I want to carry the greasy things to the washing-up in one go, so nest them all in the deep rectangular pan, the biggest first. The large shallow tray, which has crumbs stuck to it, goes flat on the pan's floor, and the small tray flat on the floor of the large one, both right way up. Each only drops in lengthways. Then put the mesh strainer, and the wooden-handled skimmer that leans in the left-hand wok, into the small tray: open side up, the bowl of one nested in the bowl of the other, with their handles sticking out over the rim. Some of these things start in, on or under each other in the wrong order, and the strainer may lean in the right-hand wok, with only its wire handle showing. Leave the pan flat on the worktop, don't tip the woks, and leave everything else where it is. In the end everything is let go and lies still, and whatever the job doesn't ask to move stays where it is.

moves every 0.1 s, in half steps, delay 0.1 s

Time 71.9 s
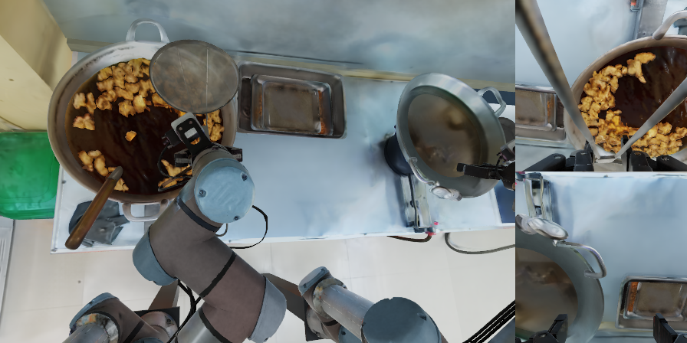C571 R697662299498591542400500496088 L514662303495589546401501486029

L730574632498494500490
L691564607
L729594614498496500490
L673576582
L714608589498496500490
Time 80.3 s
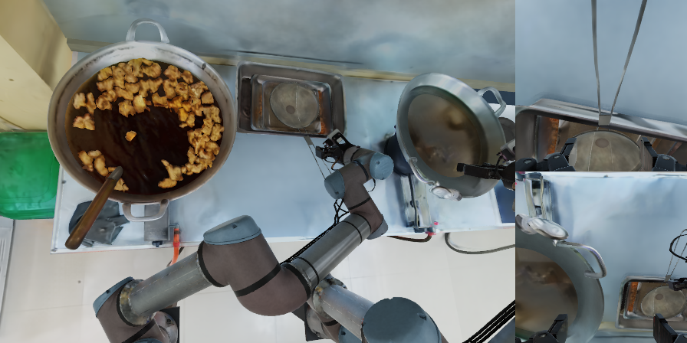C571 R697662299498591542400500496088 L625743335489587548403501476067

hold
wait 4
L488498505
L457484519496502502500
L408462538492504504500
L345438555488506507500
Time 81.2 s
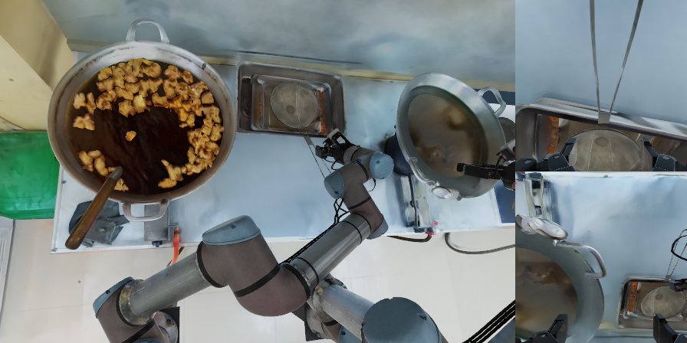C571 R697662299498591542400500496088 L623742336489587548403501477067

L278412569485508509500
L309426556486506507500
L259410557482508507500
L210398545480512507500
L258416533484510507500
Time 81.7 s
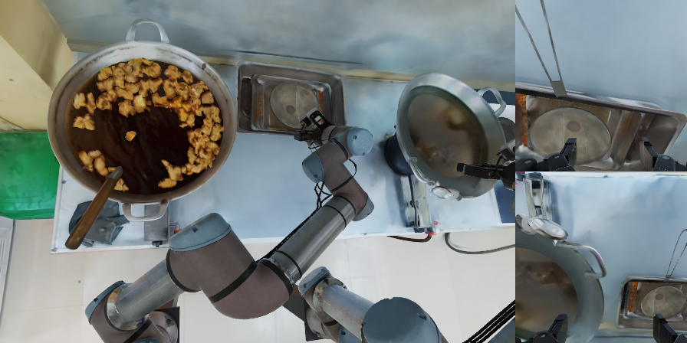C571 R697662299498591542400500496088 L596731345488590542402496480067

L203402520480512507500
L276428507486510505500
L219416489482512505500
L283436485486510503500
L221422461482514501500
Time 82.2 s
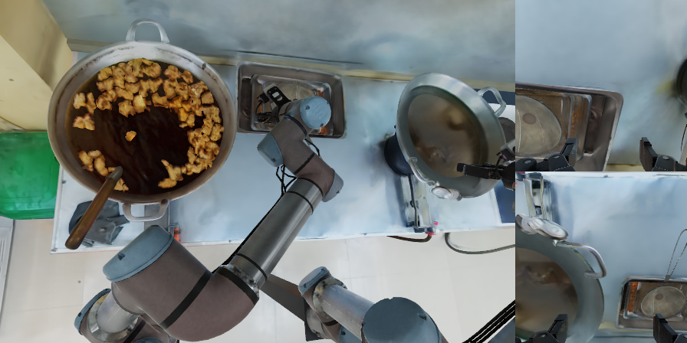C571 R697662299498591542400500496088 L552716348487593534401491487067

L283442463486510501500
L225430430484514499500
L288448441488510499500
L236440404486514499500
L299456420488512499500
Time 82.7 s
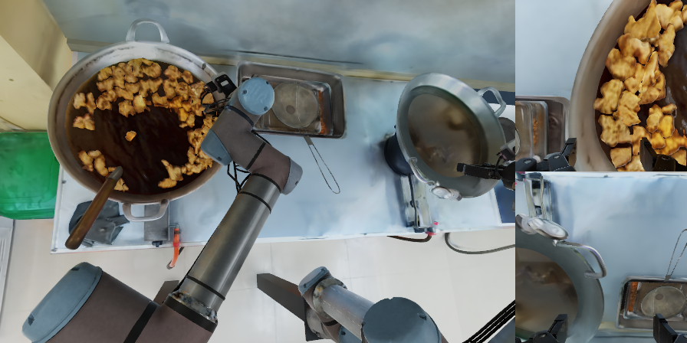C571 R697662299498591542400500496088 L516706341489596527401491494067

L254450381488516497500
L314464403490512497500
L277462361490516495500
L333474390492512496500
L305474351492514494500
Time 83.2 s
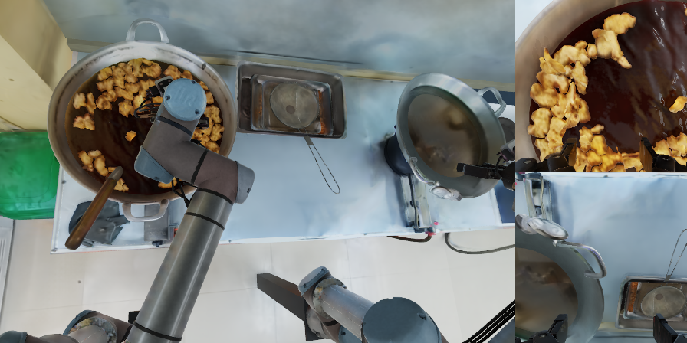C571 R697662299498591542400500496088 L484699324493597522400492502067

L295478318492516492500
L335484348494514492500
L335488324496516492500
L351496317496516492500
L360502308498516492500
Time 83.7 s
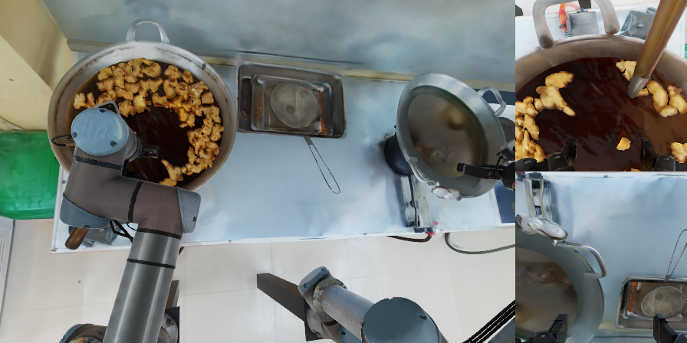C571 R697662299498591542400500496088 L457696301498598520401496509067

L379506315500514492500
L404510339500512492500
L435510380500510494500
L459508422500506496500
L477506455
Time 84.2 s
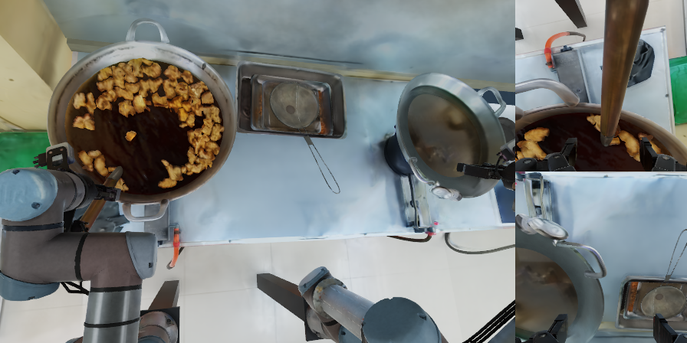C571 R697662299498591542400500496088 L443696279503598519401500516067

L489504477
L495504488
L498504494
L500504496
hold
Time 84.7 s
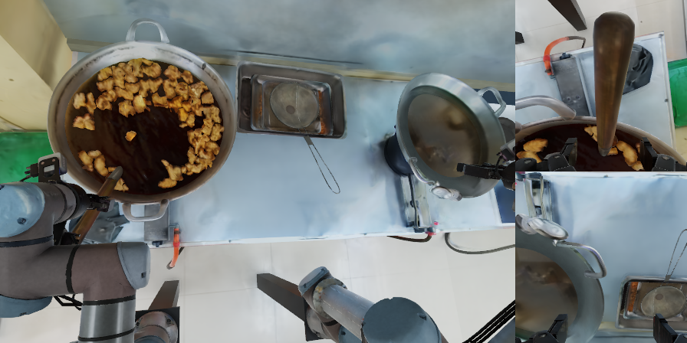C571 R697662299498591542400500496088 L441697274504598519401500517067

hold
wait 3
L501524510
L503576522498500500500
L504630530
L506644528496500502500
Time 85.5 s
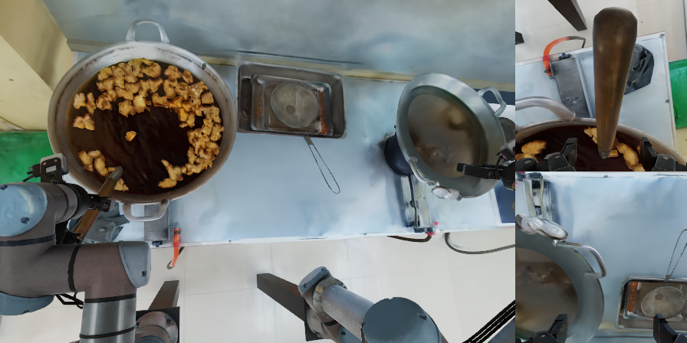C571 R697662299498591542400500496088 L441702275504598519401500517067

L503616520
L503578512
L502544504
L500522502
L500510500
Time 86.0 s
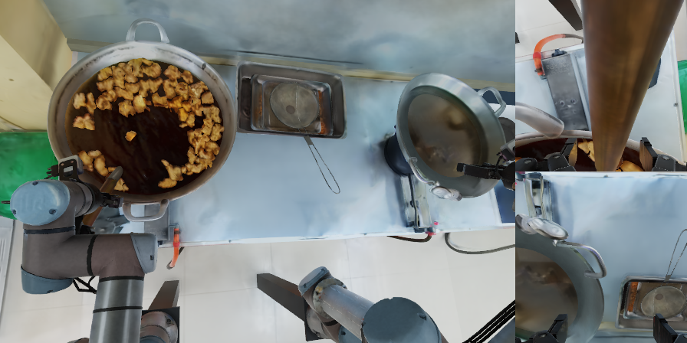C571 R697662299498591542400500496088 L441716278503598518401500517067

L500504500
hold
hold
hold
hold
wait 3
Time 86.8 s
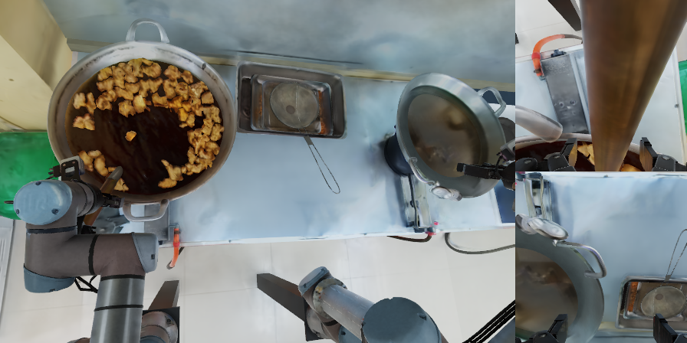C571 R697662299498591542400500496088 L441717278503598517401500517067

hold
hold
hold
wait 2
L500502500500500500460
L500502500500500500460
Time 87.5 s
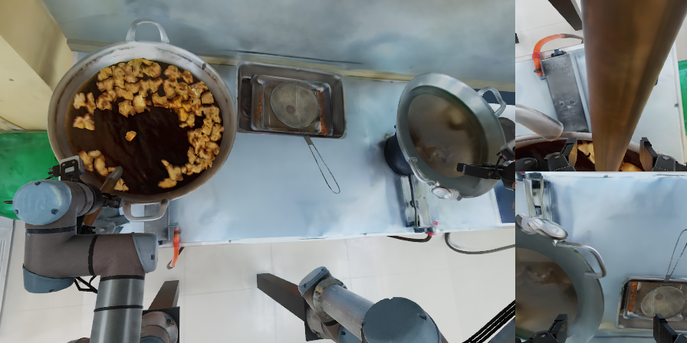C571 R697662299498591542400500496088 L441716278503598517401500517067

L500502500500500500460
hold
L500502500500500500460
L500500500500500500460
L500500500500500500469
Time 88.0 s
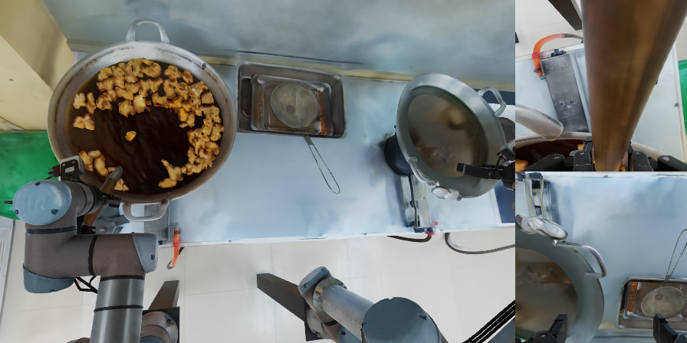C571 R697662299498591542400500496088 L441716278503598518401500517031

L500500500500500500471
L500500500500500500471
L500500500500500500471
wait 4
L500496500
L500492500
L500470500
L500450500504500498490
L500412502510500497490
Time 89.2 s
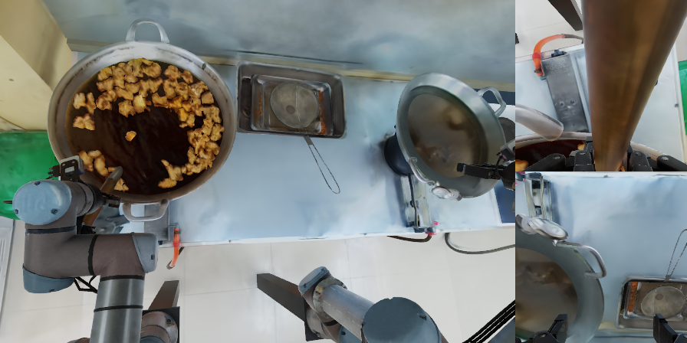C571 R697662299498591542400500496088 L441715278503598517401500517030

L500382502514500497490
L500354502520500497490
L500336502524500497490
L500322502526500496490
L502316502526500496490
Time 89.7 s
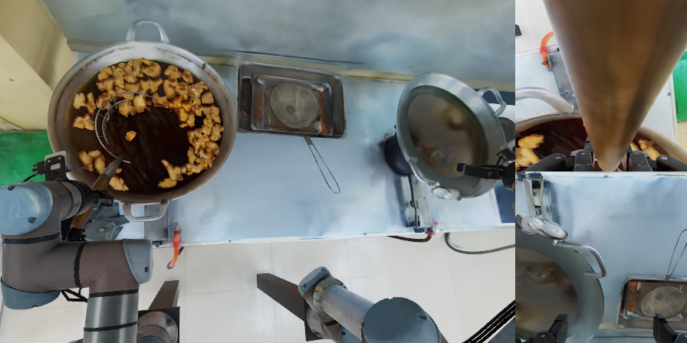C571 R697662299498591542400500496088 L441699278504597524401500517029

L502358502520500497490
L514360507518500497490
L525362511516500497490
L547358519512500497490
L570352528510500497490
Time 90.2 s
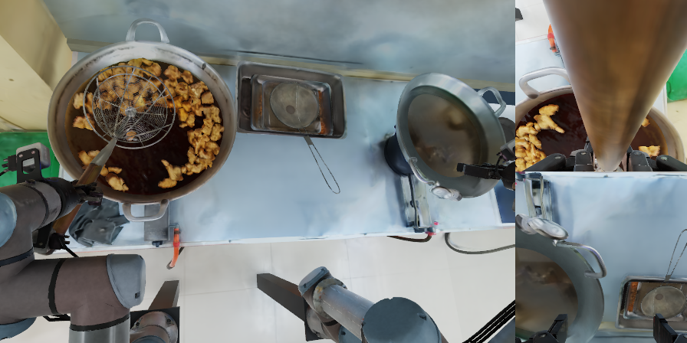C571 R697662299498591542400500496088 L443674279506594535401500517029

L582356533
L588362535
L576386531
L564408524
L543438515
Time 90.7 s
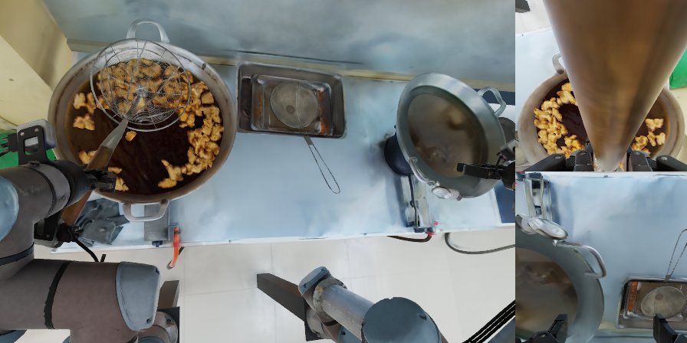C571 R697662299498591542400500496088 L454656284507593537401500517029

L527462510
L514478505
L506488504
L504492502
L502494502
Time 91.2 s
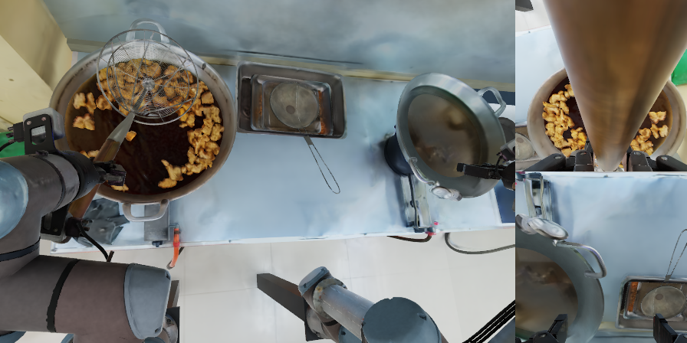C571 R697662299498591542400500496088 L458650285507593537401500517029

L500496502
hold
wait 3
L507504510
L522514535
L551528577502498496490
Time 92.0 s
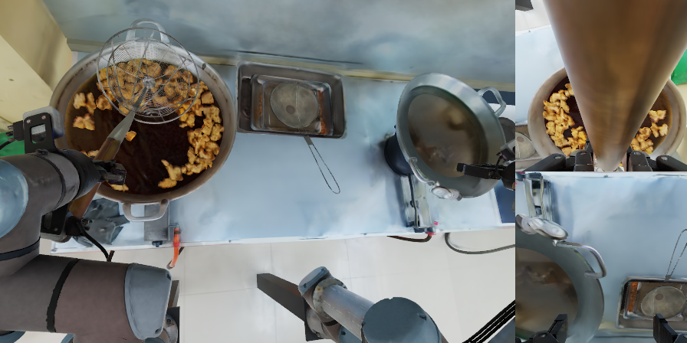C571 R697662299498591542400500496088 L458650286507592537401500517029

L590550623504498492490
L634574668505498488490
L681600704507498484490
L654586665505498486490
L691612677505498484490
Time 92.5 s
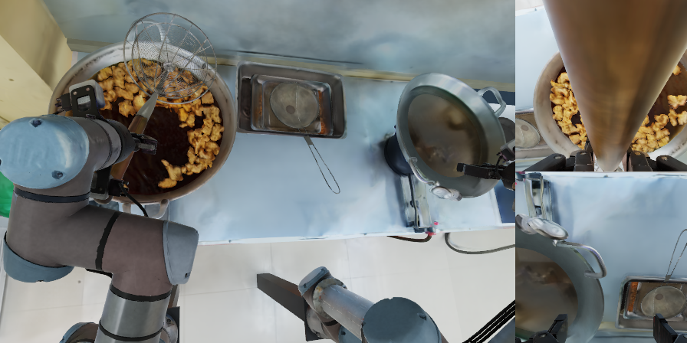C571 R697662299498591542400500496088 L472657305510591540401504516029

L644586626503498488490
L691616643505498484490
L648592603503498488490
L704626620503498484490
L660602589503500486490
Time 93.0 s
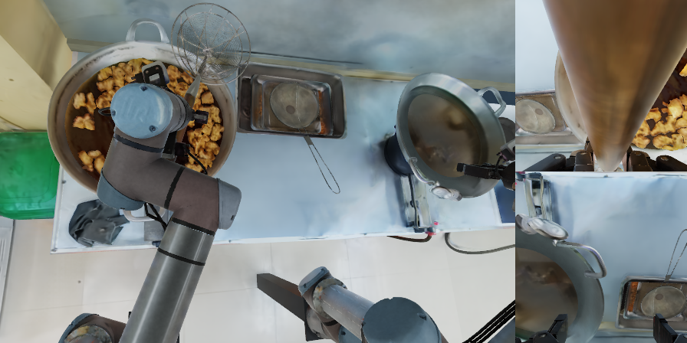C571 R697662299498591542400500496088 L497672327517589542402511515029

L714638599503500482490
L669610572501500486490
L723648575501500482490
L673618552501498486490
L721654549499498482490
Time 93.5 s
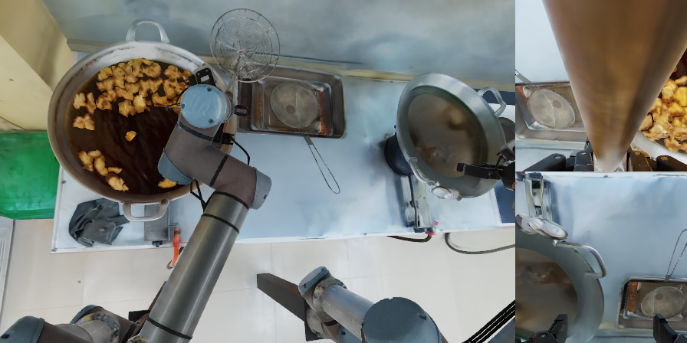C571 R697662299498591542400500496088 L529692342524587543403520515029

L670622532499498486490
L712654523499500482490
L663620512499500486490
L696650502499500482490
L715668485497500480490
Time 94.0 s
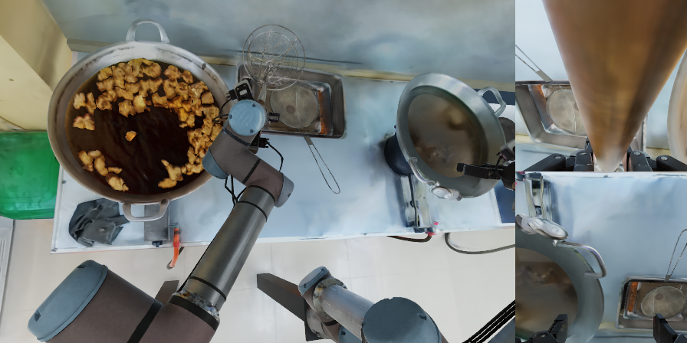C571 R697662299498591542400500496088 L554710346531585544405527514029

L675640483497500484490
L681648471495500482490
L666642462495500484490
L652632459495500484490
L620608463497502488490
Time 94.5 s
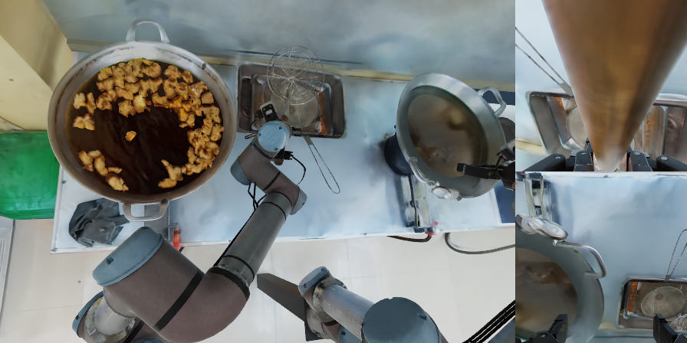C571 R697662299498591542400500496088 L584734343539582542408537513029

L580574471498502492490
L547544481
L525524488
L512512493
L506508496
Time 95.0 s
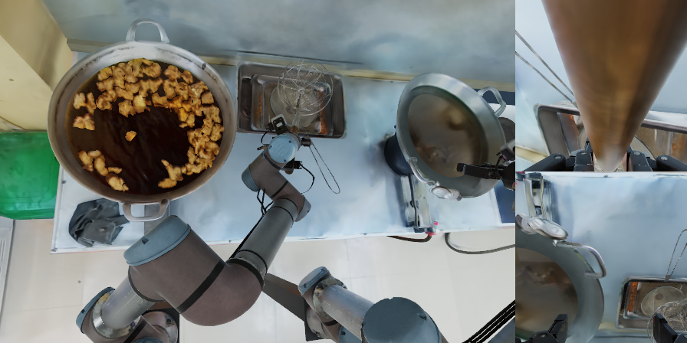C571 R697662299498591542400500496088 L594742340542581541409540514029

L504504498
L502504498
hold
hold
hold
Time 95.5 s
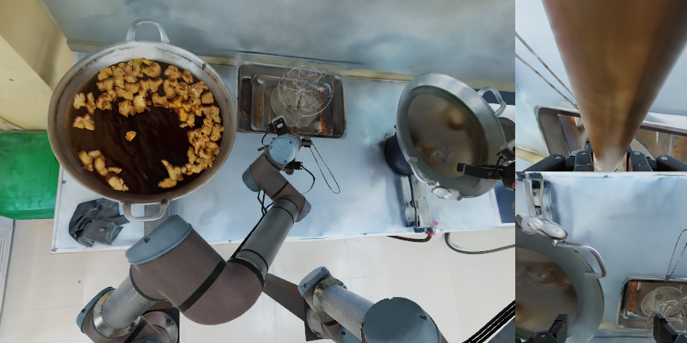C571 R697662299498591542400500496088 L594743340542581541409540514029

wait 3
L500504500
L500510500498498498490
L500522500
L500534500
L500538500496498496490
L500544502
L500546502
L500548502
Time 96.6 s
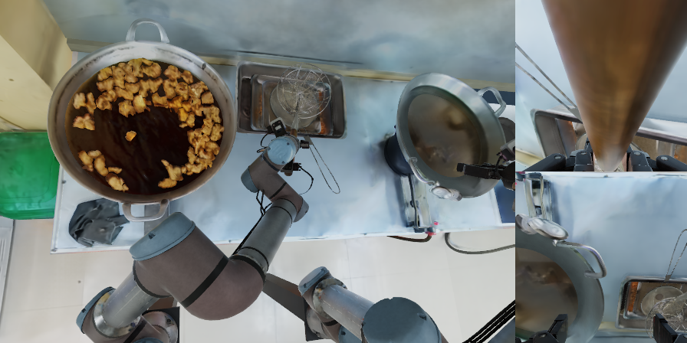C571 R697662299498591542400500496088 L594748340543581540410541512029

L498542502
L498542500
L498542500
L498546500
L498540502
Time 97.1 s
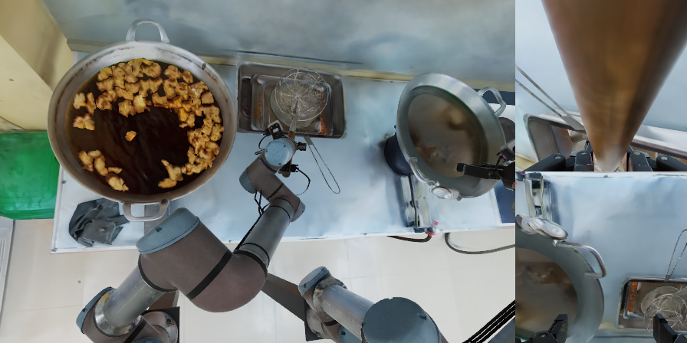C571 R697662299498591542400500496088 L594755340543581540410542512029

L498542502
L498542502
L498544502
L498544502
L498542500
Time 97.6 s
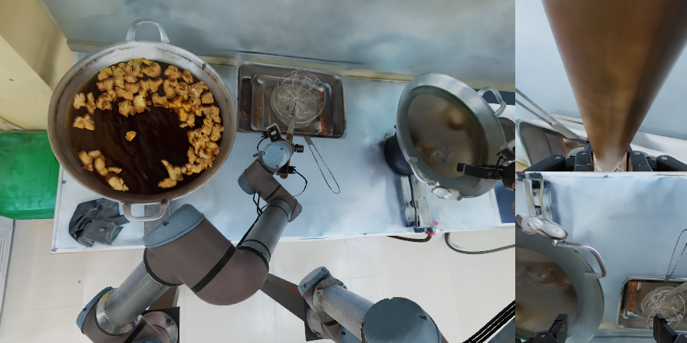C571 R697662299498591542400500496088 L594761340543581540410542512029

L498538500
L498534500
L498526500
L498522500
L498518500
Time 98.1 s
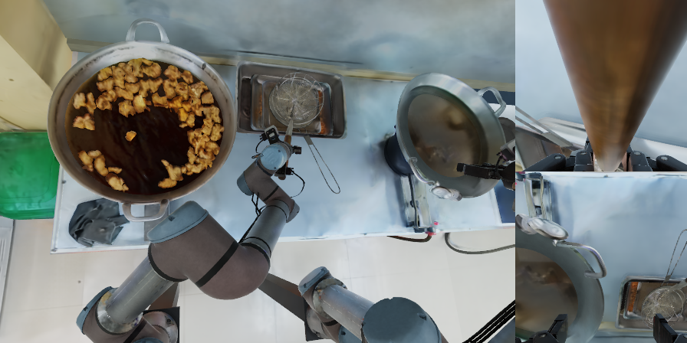C571 R697662299498591542400500496088 L594766340543581540410542512029

L498514500
L498510500500500502538
L498506500500500502538
L498506500500500502538
L498504500498500500538
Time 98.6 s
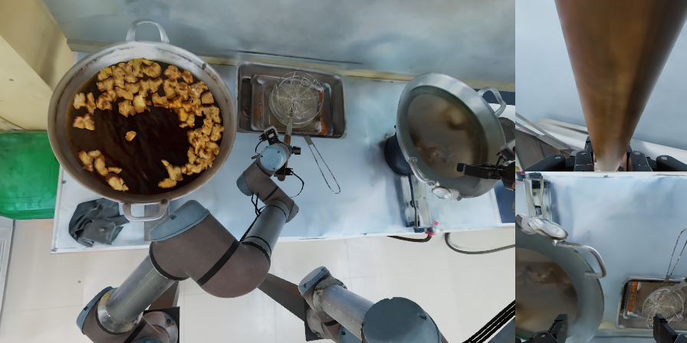C571 R697662299498591542400500496088 L594767340543581540410542512030

L500504498498500500537
L500502500498500500522
L500500500500500500508
hold
hold
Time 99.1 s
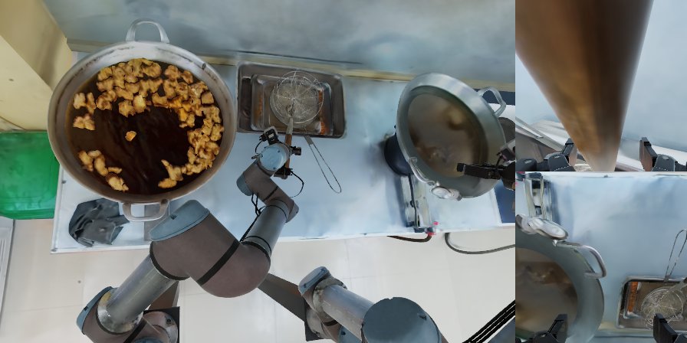C571 R697662299498591542400500496088 L594767340543581540410542512067

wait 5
L498494500
L494488500
L484464501
L474440504
L462402500500500500520
L452374497500500500520
L455348483500500500520
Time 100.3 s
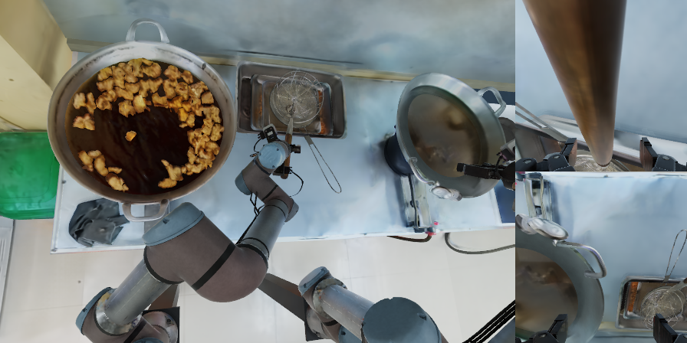C571 R697662299498591542400500496088 L591760340543581540410541512067

L458334468500500500520
L467328454500500500514
L475330443
L483356447
L489382453
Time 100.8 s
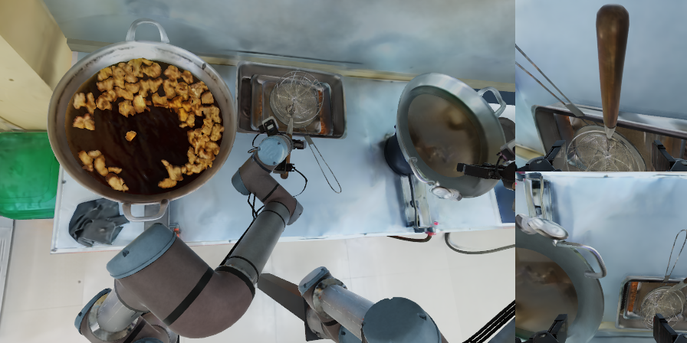C571 R697662299498591542400500496088 L585735335543581540410541512087

L494422466
L497452478
L499472488
L502486494
L502492496
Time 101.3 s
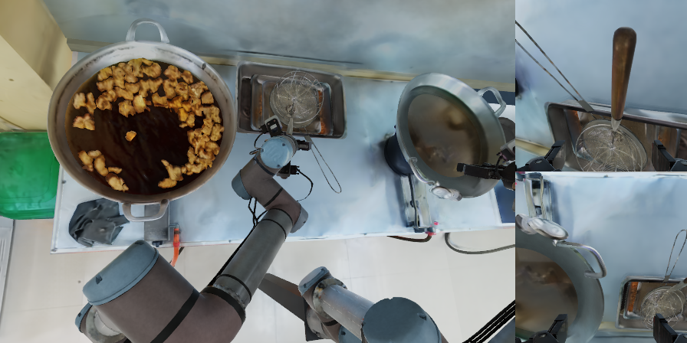C571 R697662299498591542400500496088 L584726331542581540410541512087

L502496498
hold
hold
hold
hold
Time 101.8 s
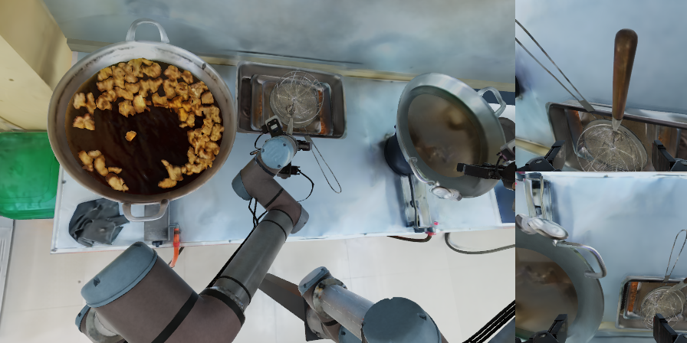C571 R697662299498591542400500496088 L584725331543581540410541512087

hold
hold
hold
hold
hold
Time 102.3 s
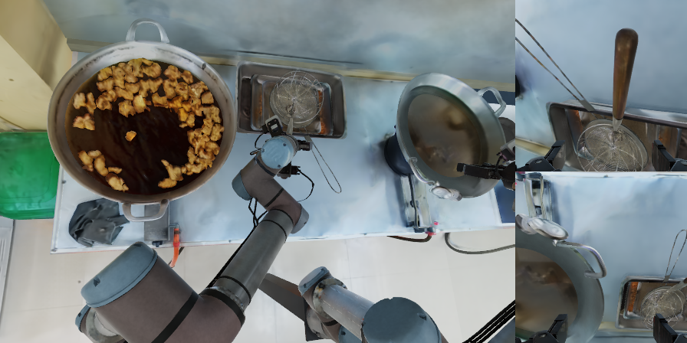C571 R697662299498591542400500496088 L584725331543581540410542512087

hold
hold
hold
hold
hold
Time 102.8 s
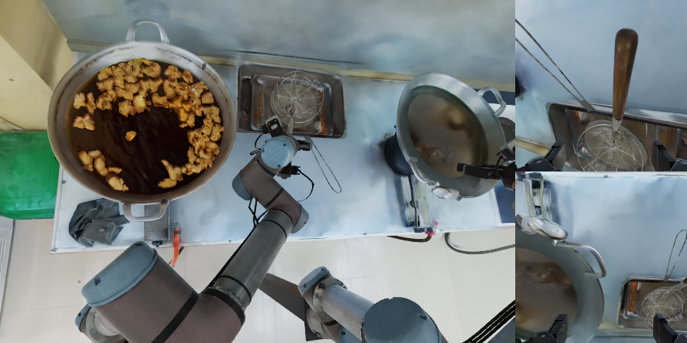C571 R697662299498591542400500496088 L584725331543581540410541512087

done
